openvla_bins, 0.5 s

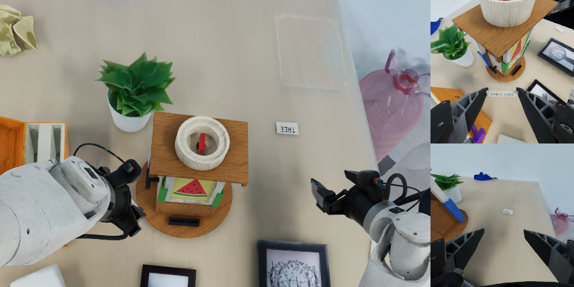R 247 80 1197, -41 -42 81, 91 -22 35, 80. L -161 102 1031, 22 10 97, 64 73 -22, 55. Camera 1170, 19 -46 -87

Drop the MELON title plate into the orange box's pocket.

128 128 128 128 128 128 255 104 121 114 112 139 164 45
